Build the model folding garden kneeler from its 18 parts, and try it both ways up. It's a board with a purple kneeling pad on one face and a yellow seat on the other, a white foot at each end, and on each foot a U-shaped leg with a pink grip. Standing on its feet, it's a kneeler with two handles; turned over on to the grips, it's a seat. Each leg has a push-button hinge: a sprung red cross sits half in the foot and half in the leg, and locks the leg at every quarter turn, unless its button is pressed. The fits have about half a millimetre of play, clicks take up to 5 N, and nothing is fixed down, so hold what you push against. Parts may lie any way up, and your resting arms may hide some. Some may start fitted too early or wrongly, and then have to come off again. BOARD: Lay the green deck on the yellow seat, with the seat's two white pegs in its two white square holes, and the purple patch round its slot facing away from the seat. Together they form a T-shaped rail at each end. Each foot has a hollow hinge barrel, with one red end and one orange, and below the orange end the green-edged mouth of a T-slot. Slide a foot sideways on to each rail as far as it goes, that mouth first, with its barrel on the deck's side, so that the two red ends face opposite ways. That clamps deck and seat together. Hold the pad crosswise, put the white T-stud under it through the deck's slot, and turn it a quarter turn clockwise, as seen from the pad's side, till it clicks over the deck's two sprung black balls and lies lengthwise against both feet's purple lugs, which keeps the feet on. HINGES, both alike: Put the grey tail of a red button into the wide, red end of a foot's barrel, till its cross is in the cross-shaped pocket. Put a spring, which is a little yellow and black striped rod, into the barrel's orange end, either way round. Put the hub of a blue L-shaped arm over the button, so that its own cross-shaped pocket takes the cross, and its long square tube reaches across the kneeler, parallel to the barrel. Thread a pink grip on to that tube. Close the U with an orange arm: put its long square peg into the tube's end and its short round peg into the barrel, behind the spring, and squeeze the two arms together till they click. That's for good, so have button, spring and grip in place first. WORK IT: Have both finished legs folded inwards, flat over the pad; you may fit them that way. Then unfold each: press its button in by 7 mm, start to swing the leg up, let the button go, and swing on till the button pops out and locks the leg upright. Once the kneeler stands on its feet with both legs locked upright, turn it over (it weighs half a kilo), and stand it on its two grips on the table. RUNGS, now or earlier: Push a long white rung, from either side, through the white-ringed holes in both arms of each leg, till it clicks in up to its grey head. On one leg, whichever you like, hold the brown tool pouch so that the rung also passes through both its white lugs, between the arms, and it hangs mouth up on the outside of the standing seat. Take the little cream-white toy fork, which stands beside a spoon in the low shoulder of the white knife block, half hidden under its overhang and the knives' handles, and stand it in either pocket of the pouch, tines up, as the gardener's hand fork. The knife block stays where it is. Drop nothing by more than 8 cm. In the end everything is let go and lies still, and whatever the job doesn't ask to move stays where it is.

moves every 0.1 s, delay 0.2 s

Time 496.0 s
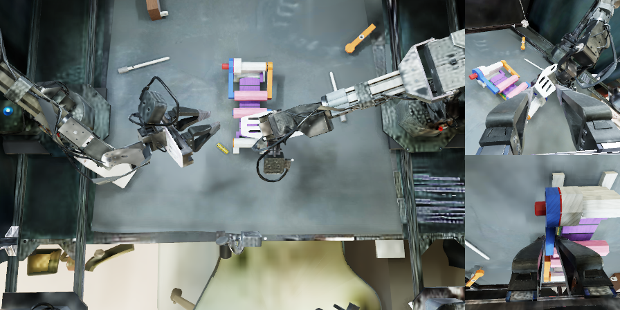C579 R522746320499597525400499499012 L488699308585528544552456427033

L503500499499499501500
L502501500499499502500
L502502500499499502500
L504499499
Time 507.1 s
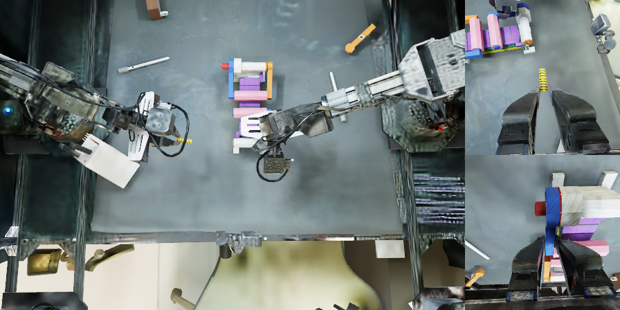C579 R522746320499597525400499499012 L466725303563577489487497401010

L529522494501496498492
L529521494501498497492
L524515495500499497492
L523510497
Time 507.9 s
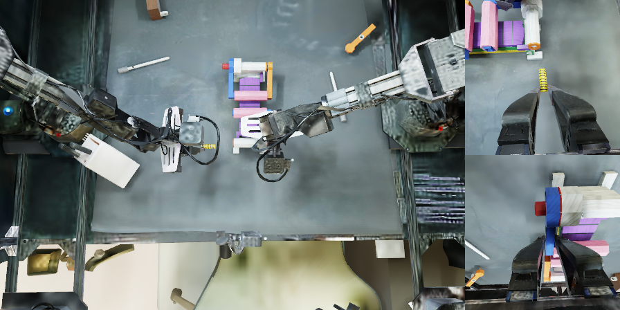C579 R522746320499597525400499499012 L479741303564577498498499400010

L516500500
L514499500
L514497501
L515495501
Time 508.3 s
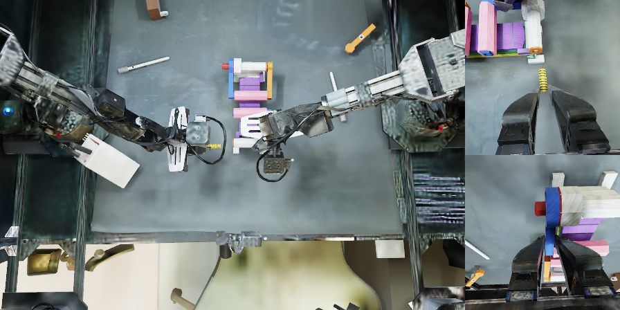C579 R522746320499597525400499499012 L482744303564577498498499400010

L515494502
L512494501
L510494500
L509495499
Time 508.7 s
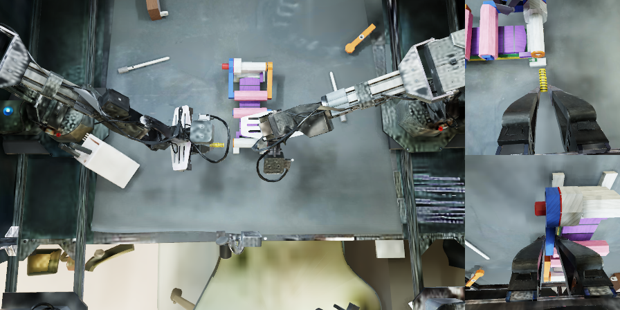C579 R522746320499597525400499499012 L484744304564577498498499400010

L509495499
L509495499
L507495499
L504496499
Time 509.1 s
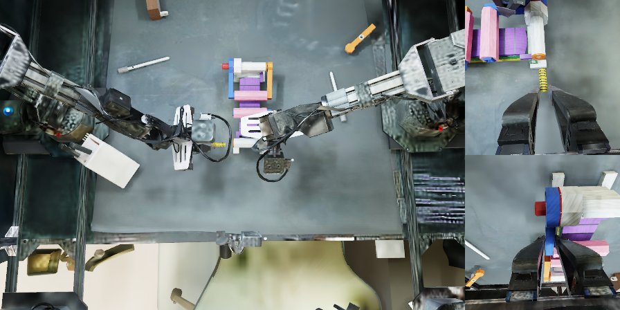C579 R522746320499597525400499499012 L485744304565576498498499400010

L502499500
hold
hold
hold
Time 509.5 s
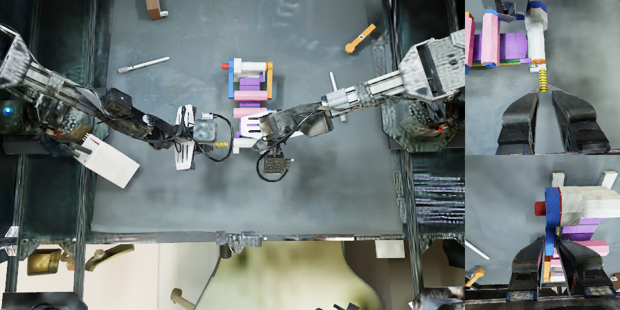C579 R522746320499597525400499499012 L486743304565576498498499400010

hold
L500500500500498504492
L500501500500496507492
L500501501500493513492
L500502500500491518492
L499502499499490521492
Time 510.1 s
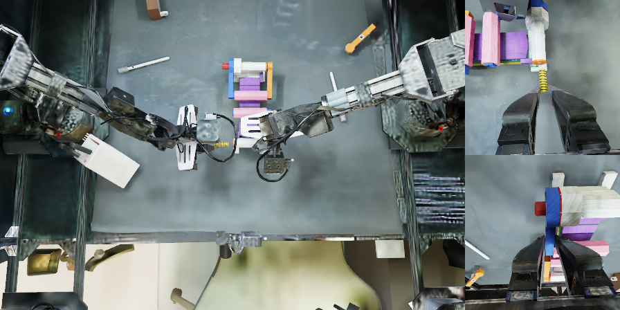C579 R522746320499597525400499499012 L487743305561579500500500400010

L499502499499490521492
L499501499499490521492
L499501499500491521492
L500500499500491521492
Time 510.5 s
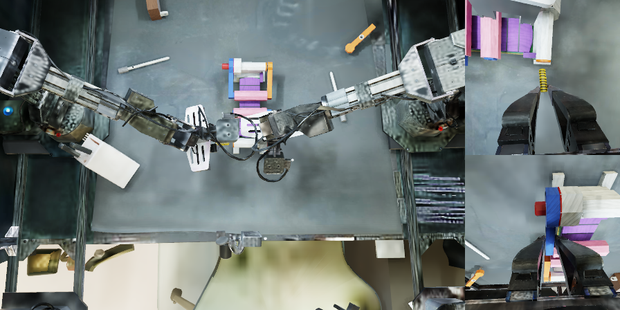C579 R522746320499597525400499499012 L487743305540591506511501401010

L500500500500491521492
L500499500500491522492
L499498500500495514492
L498497499499498506492
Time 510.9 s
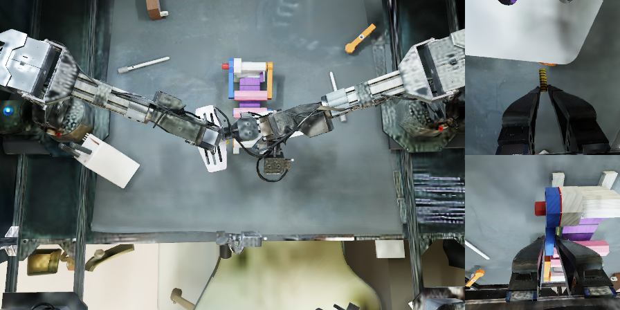C579 R522746320499597525400499499012 L488744305515599509522505403010

L499497498
L499497499
L499497499
L500497499
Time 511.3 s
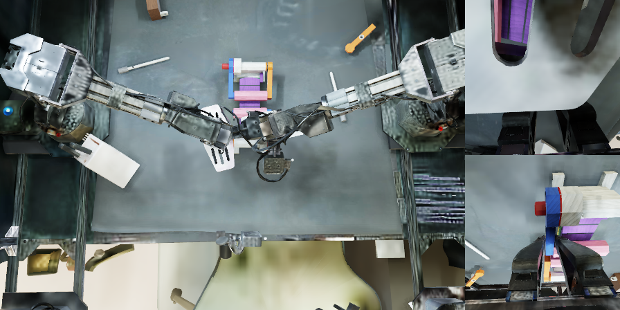C579 R522746320499597525400499499012 L488744305506599508525507403010

L500497500
L500497500
L500498500
hold
hold
hold
hold
L501498500
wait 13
L497499500501501498492
L496497500500502496492
L490495500500504493492
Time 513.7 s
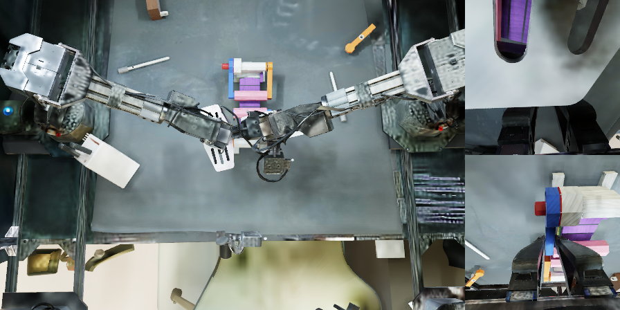C579 R522746320499597525400499498012 L488744305506599508525506403010

L486493499500505490492
L487493498501506487492
L489497498501507486492
L493504498501507486492
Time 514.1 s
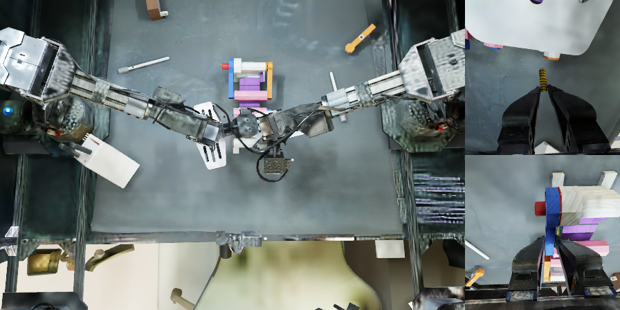C579 R522746320499597525400499498012 L485741306517598508522504402010

L496507498500507486492
L498508499500507486492
L499509499501508485492
L500509498501508485492
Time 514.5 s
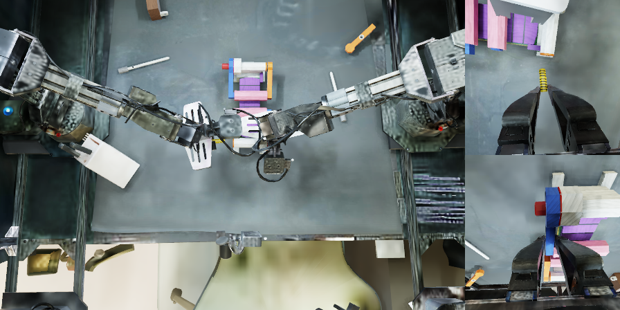C579 R522746320499597525400499498012 L485740305536593506514501401010

L499510497501508486492
L499510497501508486492
L498511497501509487492
L497510497501508490492
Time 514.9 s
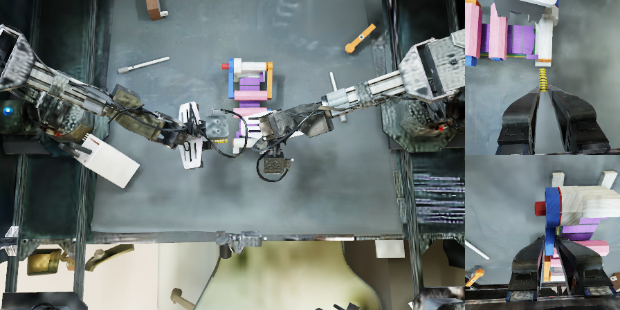C579 R522746320499597525400499498012 L486740306554584504507500400010

L496510498501507494492
L496510498502504498492
L495510499502503500492
L494510499
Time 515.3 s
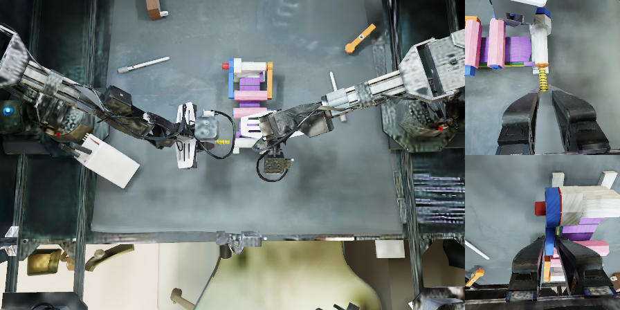C579 R522746320499597525400499498012 L487741305566575500500499400010

L493510499
L494509499
L495508499
L497507499
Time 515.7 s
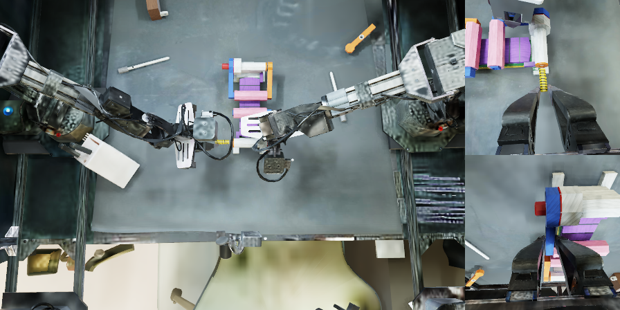C579 R522746320499597525400499498012 L487741305566575499499500400010

L498505499
L499504500
L499502500
hold
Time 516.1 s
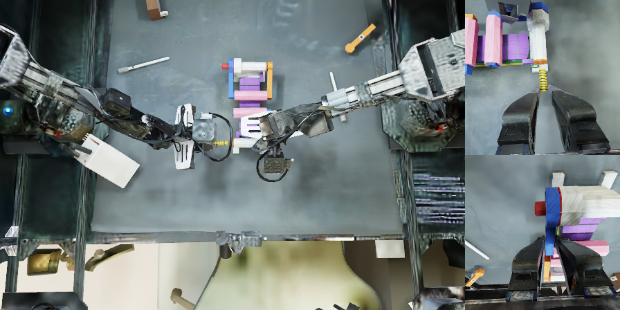C579 R522746320499597525400499498012 L486742305566575499498500400010

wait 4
L501501501
L502500501
L504501502
L506500503
L507499503
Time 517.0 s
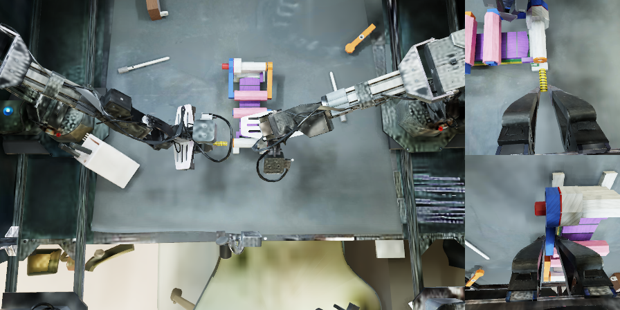C579 R522746320499597525400499498012 L486743305565576499498501400010

L509497503
L511495503
L511495502
L510495502
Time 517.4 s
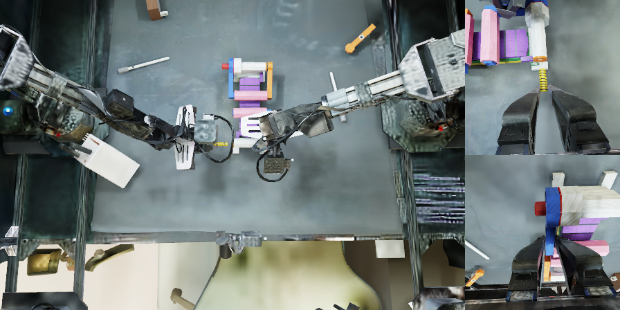C579 R522746320499597525400499498012 L486745305564577499498501400010

L509494502
L508494502
L508494502
L507495503
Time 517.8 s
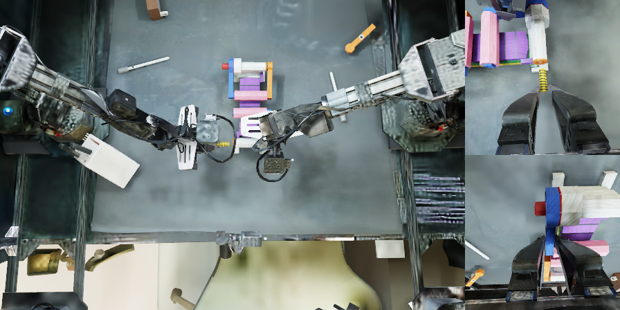C579 R522746320499597525400499498012 L487745305564577499498501400010

L507495502
L505496502
L503497501
L502498500
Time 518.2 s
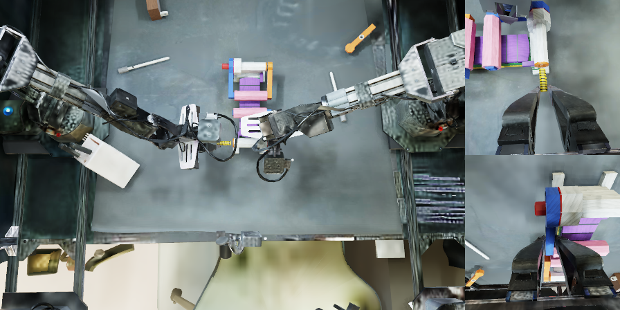C579 R522746320499597525400499498012 L488744305565576499498501400010

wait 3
L499500500
hold
L498499500
L497498500
L497499500
L497499500
L499499500
L500499500
hold
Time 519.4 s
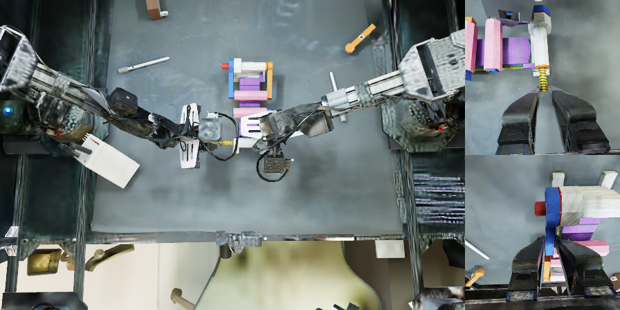C579 R522746320499597525400499498012 L489743306565576499498500400010

L501499501
hold
hold
hold
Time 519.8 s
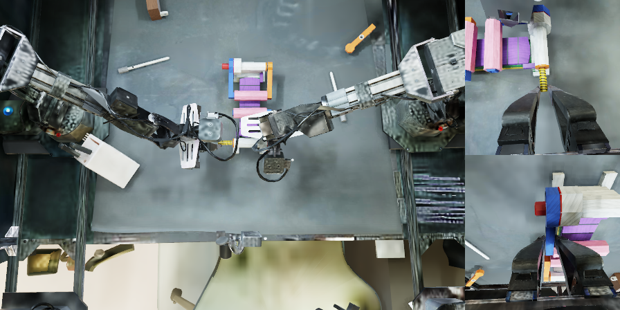C579 R522746320499597525400499498012 L489743306565576499498501400010

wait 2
L501499500
L502500500
L503500500
L504501500
L504501500
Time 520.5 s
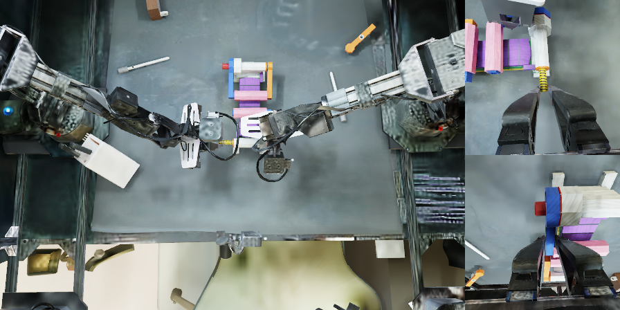C579 R522746320499597525400499498012 L489743306565576499498500400010

L505501500
L505501499
L507501500
L508501500
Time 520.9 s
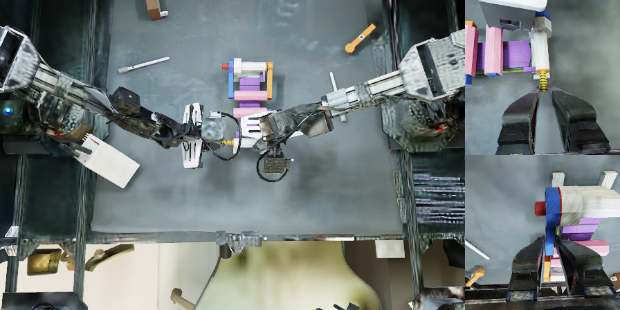C579 R522746320499597525400499498012 L491743306565576499498500400010

L507500500
L507501500
L500500500
L500500500
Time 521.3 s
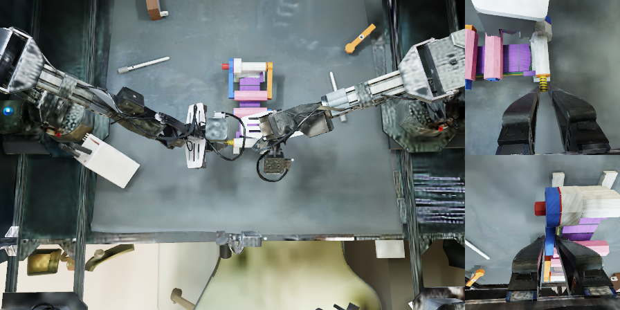C579 R522746320499597525400500498012 L493743306565576499498501400010

hold
L499500500
L497501500
L497500499
L496500500
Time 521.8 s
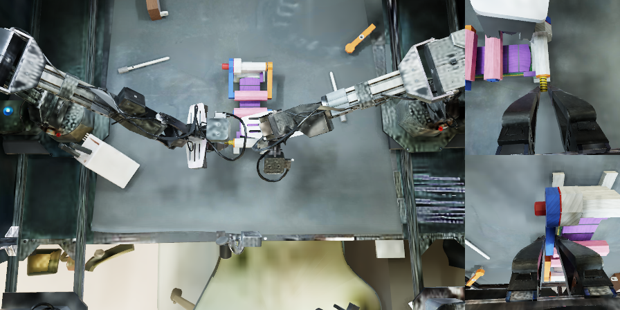C579 R523746320500597525400500498012 L493743306565576499498501400010

L496500499
L494500499
L491500499
L488500500
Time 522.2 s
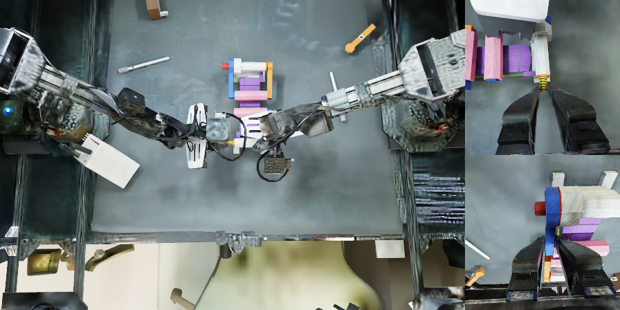C579 R522746320499597525400500498012 L493743306565576500498501400010

L487500499
L487500499
L489500499
L489501499
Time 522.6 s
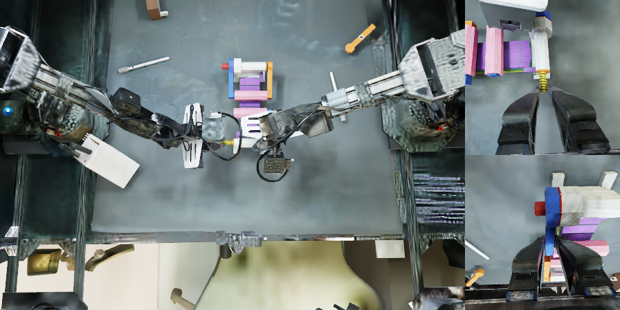C579 R522746320499597525400500498012 L490743306565576500499501400010

L488501497
L487502496
L489502496
L491502498
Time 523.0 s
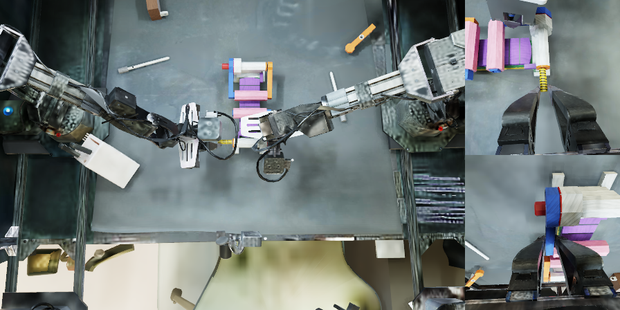C579 R522746320499597525400499498012 L488743306566575500499500400010

L493503499
L493503499
L494503498
L494502499
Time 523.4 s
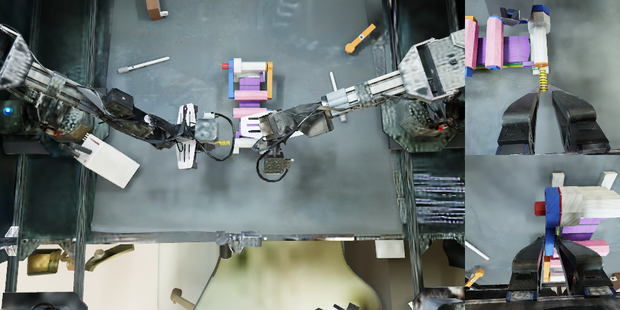C579 R522746320499597525400499498012 L487742305566575500499500400010

L496502499
L497501499
L498501499
hold
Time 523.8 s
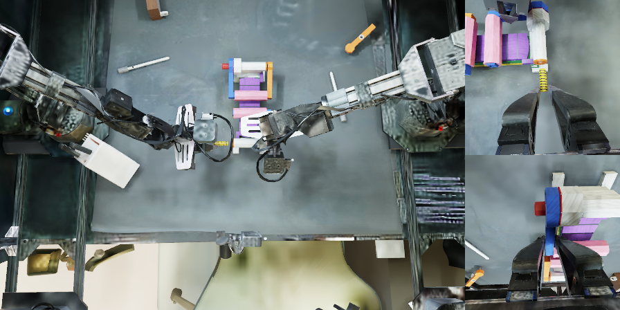C579 R522746320499597525400499498012 L486743305565576499498501400010

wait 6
L501500500
L502500501
L504500502
L505501503
L507500503
L509501503
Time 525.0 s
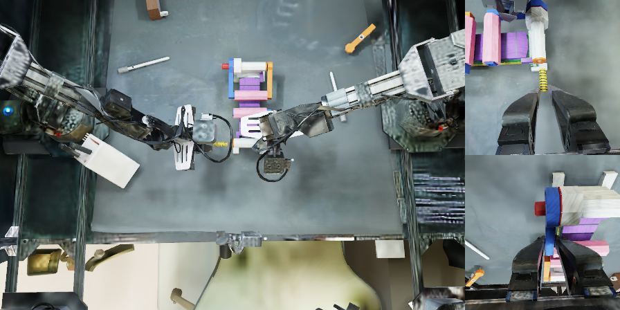C579 R522746320499597525400499498012 L486743305565576499498500400010

L509500503
L509500502
L508499501
L508500501
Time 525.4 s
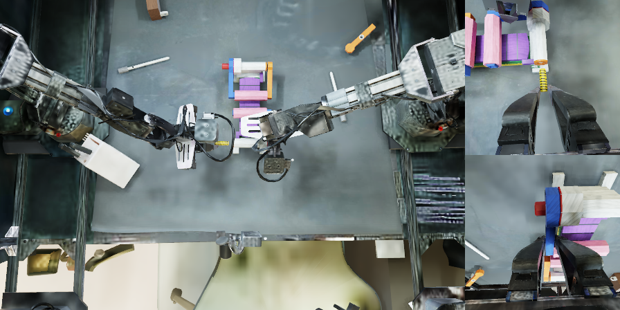C579 R522746320499597525400499498012 L487743305565576499498501400010

L507500501
L506500501
L506500501
L505500501
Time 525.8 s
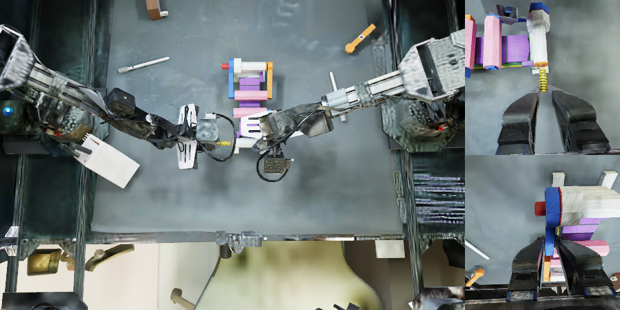C579 R522746320499597525400499498012 L487743305565576499498500400010

L504499502
L502499501
hold
hold
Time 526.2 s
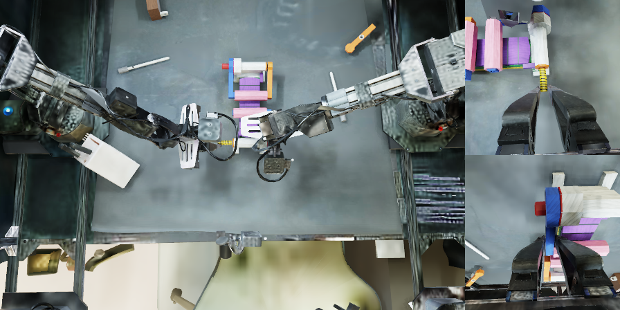C579 R522746320499597525400499498012 L488743306565576499498501400010

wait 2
L501500499
hold
L502500500
L503499501
L502499500
L501498500
